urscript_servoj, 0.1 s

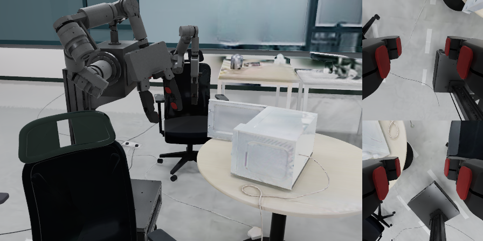R joints 55 40 158 108 116 -90 -82, 415 -417 384, 28 2 -96, -66 -72 -21, 106. L joints -148 -61 126 -112 -72 132 -65, 463 435 197, 1 0 -100, -1 -100 0, 106. Torso joints 553. Base. Camera 652 -1756 847, -12 93 -34, 99 13 0
servoj([0.9588, 0.7041, 2.7564, 1.8935, 2.0272, -1.5622, -1.4346]) # right
rq_move(0) # right
servoj([-2.5869, -1.0561, 2.2070, -1.9586, -1.2530, 2.2961, -1.1295]) # left
rq_move(0) # left
set_torso([0.553])
set_base([0.000, 0.000, 0.0000])

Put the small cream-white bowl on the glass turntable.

set_base([0.000, -0.001, -0.0020])
